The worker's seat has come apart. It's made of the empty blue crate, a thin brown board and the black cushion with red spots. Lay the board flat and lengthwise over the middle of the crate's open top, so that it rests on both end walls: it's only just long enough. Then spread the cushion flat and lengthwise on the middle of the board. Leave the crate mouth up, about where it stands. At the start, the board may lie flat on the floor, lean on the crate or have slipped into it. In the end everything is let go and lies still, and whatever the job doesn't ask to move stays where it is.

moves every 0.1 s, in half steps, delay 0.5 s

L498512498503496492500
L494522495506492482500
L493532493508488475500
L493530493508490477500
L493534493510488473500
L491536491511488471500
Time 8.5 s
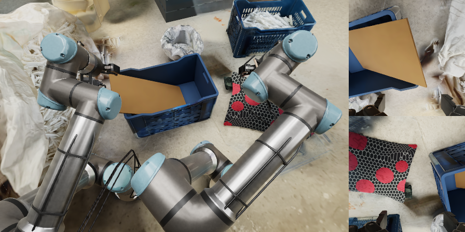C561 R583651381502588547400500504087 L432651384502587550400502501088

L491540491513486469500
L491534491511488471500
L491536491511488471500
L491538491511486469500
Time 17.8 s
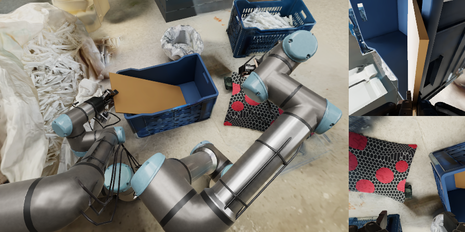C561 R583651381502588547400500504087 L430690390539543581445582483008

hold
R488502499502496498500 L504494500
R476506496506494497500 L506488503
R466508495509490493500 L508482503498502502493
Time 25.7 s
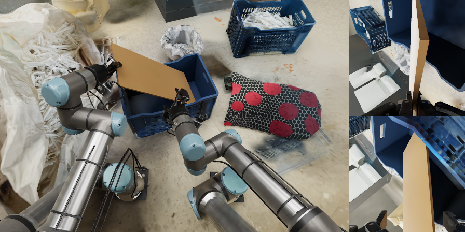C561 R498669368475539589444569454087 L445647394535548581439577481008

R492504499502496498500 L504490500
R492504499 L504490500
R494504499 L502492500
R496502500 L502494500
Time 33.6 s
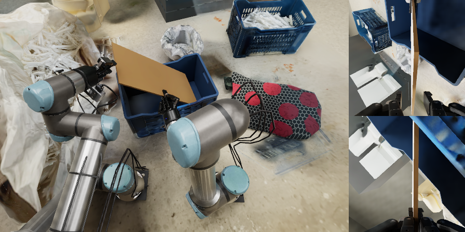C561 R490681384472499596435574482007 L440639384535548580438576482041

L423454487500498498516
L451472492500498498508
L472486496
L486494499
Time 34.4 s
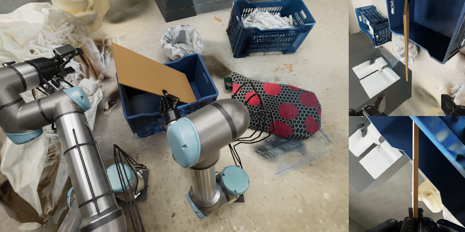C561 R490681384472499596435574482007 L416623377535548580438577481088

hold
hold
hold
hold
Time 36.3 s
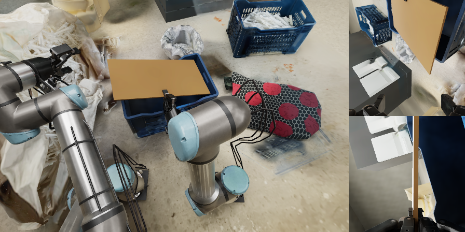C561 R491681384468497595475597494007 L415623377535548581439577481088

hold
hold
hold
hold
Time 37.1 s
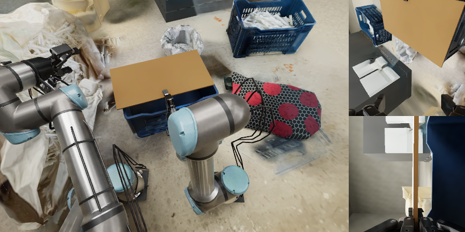C561 R491681384467496594499600503007 L415623377535548581439577481088

R532520523472500494492
R530518519474500496492
R521514512482500496492
R513508507488500499492
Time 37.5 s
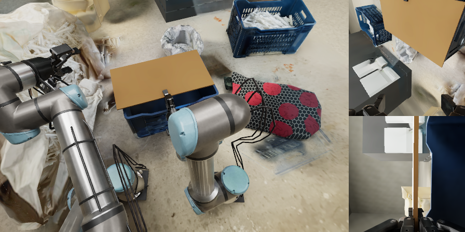C561 R491682385467498594500600502007 L415623377535548581439577481088

R508504503494500499492
R504502500
hold
hold
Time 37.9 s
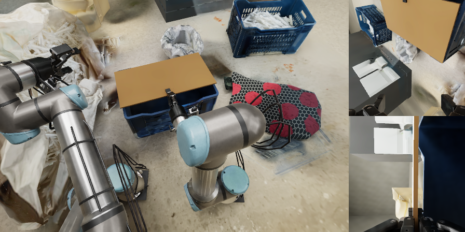C561 R494684387467509594502600492007 L415623377535548581439577481088

hold
hold
hold
R500500500500500500540
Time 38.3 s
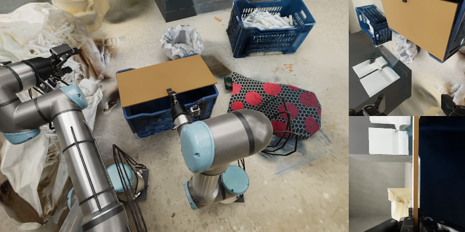C561 R496685388467512594503599488007 L415623377535548581439577481088

R500500500500500500540
R500500500500500500540
R500500500500500500540
R500510502486500497538
R500520504473500492524
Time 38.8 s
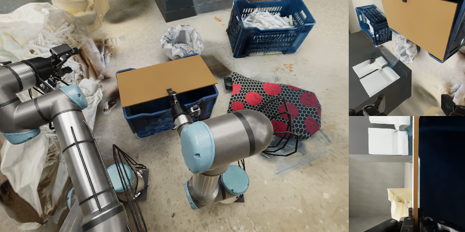C561 R496685388467512594503599488007 L415623377535548581439577481088

R498528504461500489509
R497534506453500486506
R498538504449500483500
R498540502445500483500
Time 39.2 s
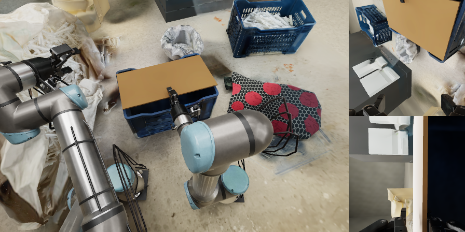C561 R496685388467512594503599488037 L415623377535548581439577481088

R500540500445500483500
R500540498443500483500
R500540496445500483500
R501540494443500483500
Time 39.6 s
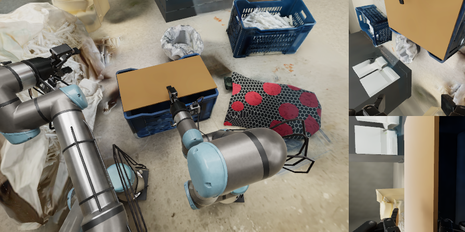C561 R496688388468527591507596474054 L415623377535548581439577481088

R506514476457500486500
R513488461471500491500
R519464447484500495500
R522448438492500497500
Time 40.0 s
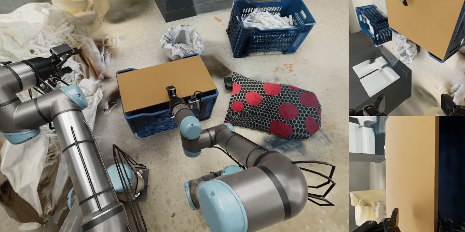C561 R495693389471549582513587453054 L415623377535548581439577481088

R531436441494504499505
R541428445494506501505
R558418459490514503517
R573408472486520505517
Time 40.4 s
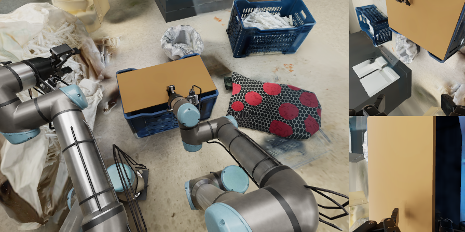C561 R496695387474565572518576438054 L415623377535548581439577481088

R582406485482526504526
R587408496479528506524
R574422499484524505520
R560438501486520505516
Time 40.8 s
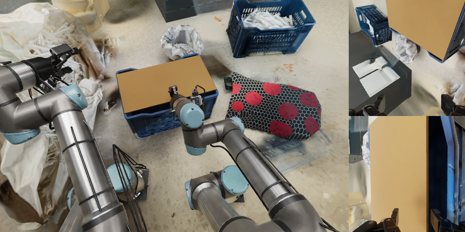C561 R500688380475567570518574435055 L415623377535548581439577481088

R540460500490514503508
R524476500494508501500
R512488499
R506494501
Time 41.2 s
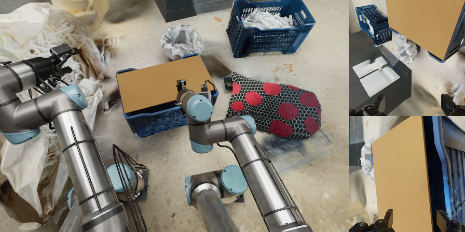C561 R509677378480571567510570429075 L415623377535548581439577481088

R502496500
hold
hold
hold
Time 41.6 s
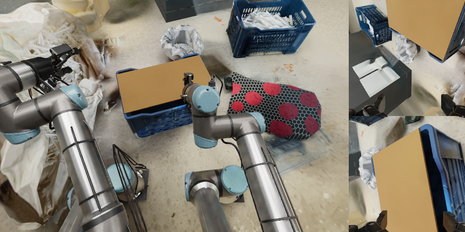C561 R514671378484574565504567425087 L415623377535548581439577481088

hold
hold
hold
R526476504494508501500
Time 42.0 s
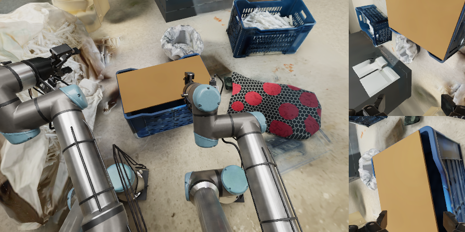C561 R515670378484574565503566425087 L415623377535548581439577481088

R552452507488518505500
R575428511483526507500
R589412512479530508500
R582418509481528506500
R570430506484524505500
R548452504490516503500
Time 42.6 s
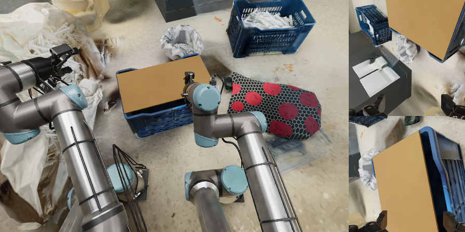C561 R516670378484575564503566425087 L415623377535548581439577481088

R530470503494510503500
R516484501496506502500
R508492501
R504496500
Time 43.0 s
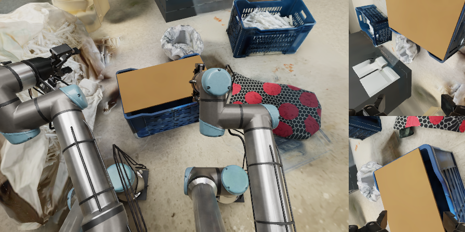C561 R525660380489579560492560420087 L415623377535548581439577481088

hold
hold
hold
hold
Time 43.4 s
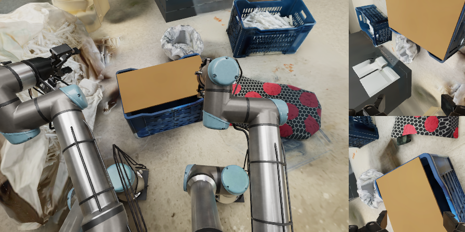C561 R530656380492581558487557419087 L415623377535548581439577481088

hold
R507504509500502500500
R533514533494508499500
R574532569488518499500
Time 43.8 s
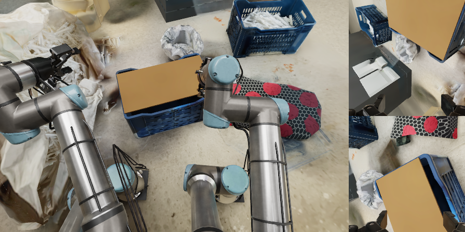C561 R530656380492582557487556418087 L415623377535548581439577481088

R627554610480532500500
R686580641472544500500
R662570619476538500500
R710594627470546501500
R760620625463554505500
R718602598471544506500
R771632592465552507500
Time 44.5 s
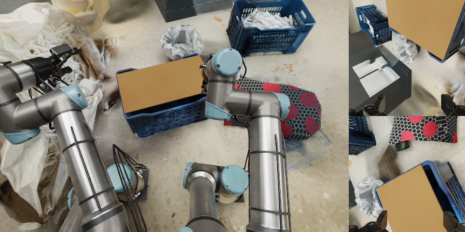C561 R538659387496584554481552417087 L415623377535548581439577481088

R705602560475538506500
R759636549469546509500
R698606530477536508500
R754644514471544511500
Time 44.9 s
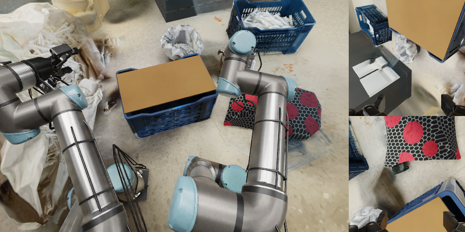C561 R562670403505590543465541416087 L415623377535548581439577481088

R694612505479534508500
R742648483475542512500
R684614482481532510500
R720646459477540514500
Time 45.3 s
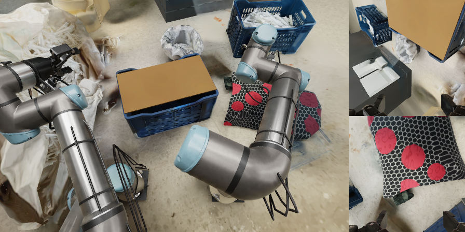C561 R591684412509595530448530420087 L415623377535548581439577481088

R666612464483530511500
R690636442479534512500
R691644429479536514500
R650616439483528511500
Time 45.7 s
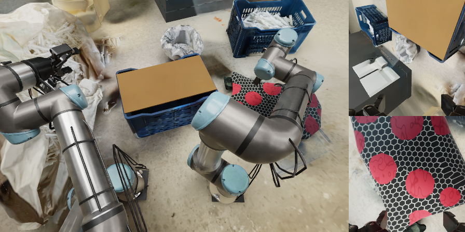C561 R617699413509598518435519427087 L415623377535548581439577481088

R638612434485526511500
R603586447489520509500
R570560462493514507500
R544538476496508504500
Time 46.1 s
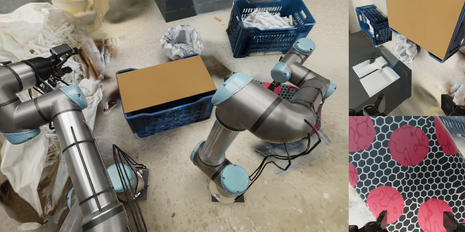C561 R640715409506599508424510436087 L415623377535548581439577481088

R523520486
R511510493
R506504497
hold
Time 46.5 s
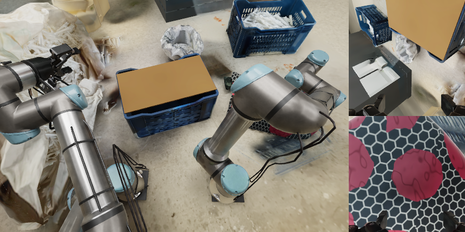C561 R657728401501600501417502445087 L415623377535548581439577481088

hold
hold
hold
hold
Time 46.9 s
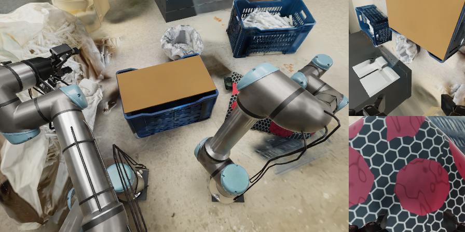C561 R661732399500600500415500447087 L415623377535548581439577481088

R498502502
R498504500
R498508500
R498510500
R496512498
R496512498
R496510498
R498508500500500500460
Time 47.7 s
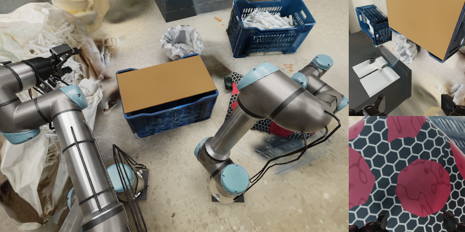C561 R662732399500600500415500447087 L415623377535548581439577481088

R498506500500500500460
R498506500500500500460
R498504500
R498504500500500502460
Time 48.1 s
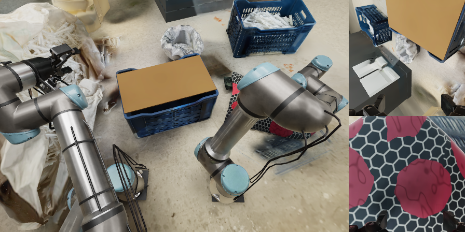C561 R662733399500600500415500447087 L415623377535548581439577481088

R496504498500500502460
R496504498500500502460
R496504498500500502460
R498502498500500502460
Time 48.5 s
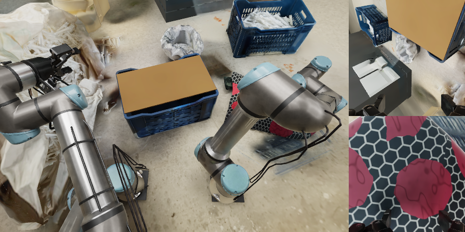C561 R662734399501600500415501447069 L415623377535548581439577481088

R498502498500500502473
R498502498500500500486
R498502500500500500490
R498502500500500500490
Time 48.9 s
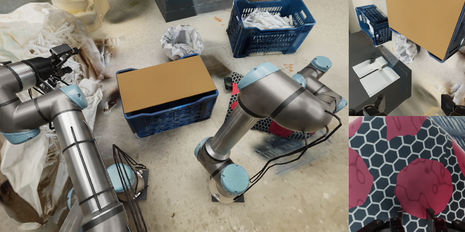C561 R662734399501600500415501447033 L415623377535548581439577481088

R498502500500500500490
R500500500
hold
R500498500
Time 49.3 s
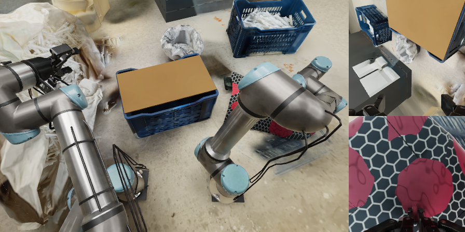C561 R662734399500600500415500447010 L415623377535548581439577481088

R500496500
R500494502
R502492502
R502492502
R502492502
R502492502
R502494502
R502494502
R502496502
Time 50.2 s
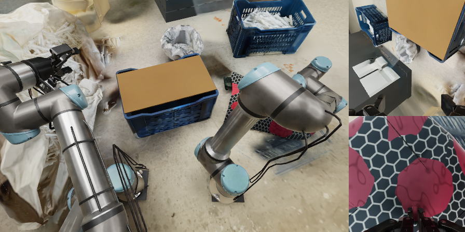C561 R662734399500600500415500447010 L415623377535548581439577481088

hold
hold
hold
R500460500
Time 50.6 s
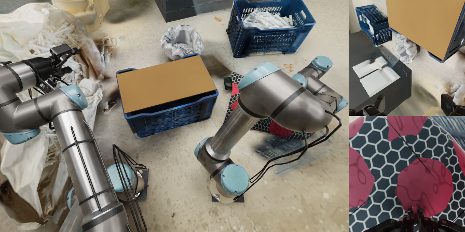C561 R662734399500600500415500447009 L415623377535548581439577481088

R500422500
R498384500
R498360500
R496344498502498500490
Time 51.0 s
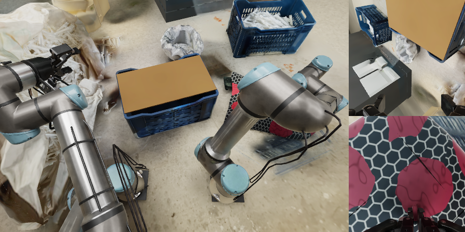C561 R662733399500600500415500447009 L415623377535548581439577481088

R494336495
R487328491508492501490
R481322486512490501490
R472316481518484502490
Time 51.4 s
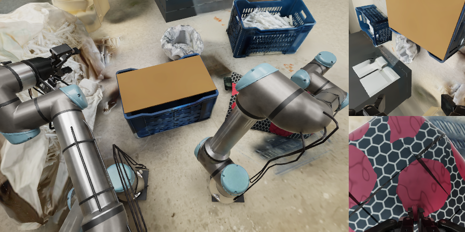C561 R662725399500600500415500447009 L415623377535548581439577481088

R475358484516486501490
R472356481518484502490
R468352481520482502490
R464336479524480502490
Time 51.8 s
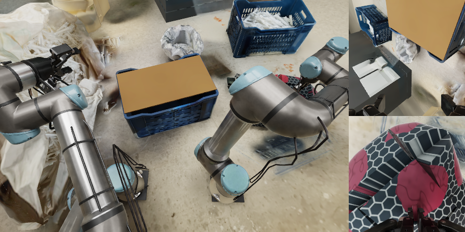C561 R661706399500600502416501446009 L415623377535548581439577481088

R460320476526478502490
R470358481520484502490
R468354479522482500490
R466350479522482500490
